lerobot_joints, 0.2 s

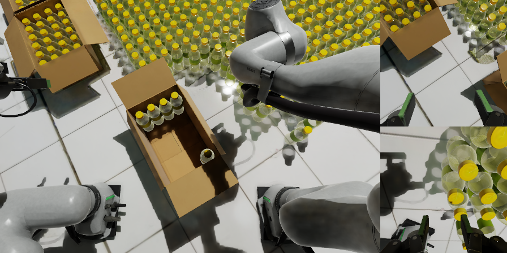R joints 18 -5 2 -133 -6 111 -15, 398 -268 223, -24 -19 -95, 63 -78 0, 52. L joints 5 -63 7 -161 2 127 10, 349 446 403, 48 1 -88, 1 -100 0, 91. Camera 59 -45 929, 28 4 -96, 1 -100 -4
{"right_j1.pos": 18.0, "right_j2.pos": -5.2, "right_j3.pos": 1.9, "right_j4.pos": -132.8, "right_j5.pos": -5.7, "right_j6.pos": 110.6, "right_j7.pos": -14.5, "right_grip.pos": 58, "left_j1.pos": 4.6, "left_j2.pos": -63.0, "left_j3.pos": 6.8, "left_j4.pos": -160.8, "left_j5.pos": 2.5, "left_j6.pos": 126.7, "left_j7.pos": 9.8, "left_grip.pos": 100}

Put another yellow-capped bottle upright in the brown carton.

{"right_j1.pos": 17.1, "right_j2.pos": -3.0, "right_j3.pos": 1.1, "right_j4.pos": -131.4, "right_j5.pos": -5.9, "right_j6.pos": 111.1, "right_j7.pos": -13.3, "right_grip.pos": 58, "left_j1.pos": 4.6, "left_j2.pos": -63.0, "left_j3.pos": 6.8, "left_j4.pos": -160.8, "left_j5.pos": 2.5, "left_j6.pos": 126.7, "left_j7.pos": 9.8, "left_grip.pos": 100}
